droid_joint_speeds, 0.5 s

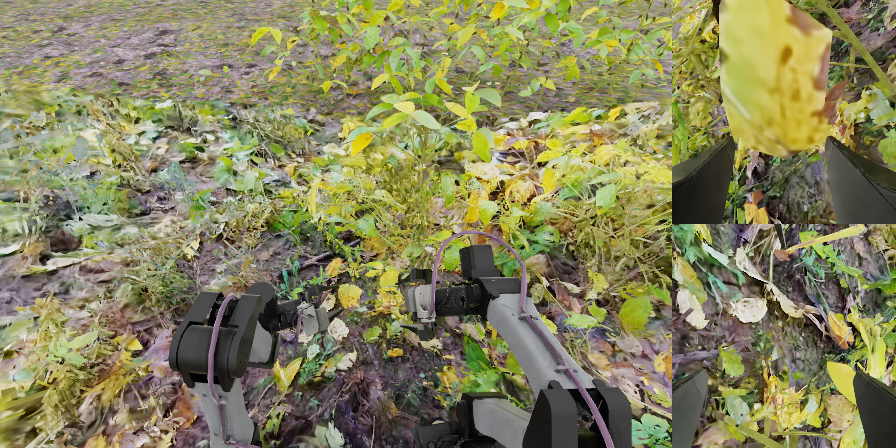R joints -7 59 41 -45 -59 -98, 240 -129 295, 34 83 -45, 83 -3 56, 87. L joints -14 101 24 76 66 43, 305 6 255, 18 -98 -1, -74 -13 -66, 53. Camera -197 80 987, 71 -10 -69, -14 -99 0

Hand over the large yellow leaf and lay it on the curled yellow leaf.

[-1.34, -0.47, -0.61, -0.31, -0.50, -0.22, 0.00, 0.34, 0.75, 0.32, 0.13, -0.04, -0.35, 0.46]
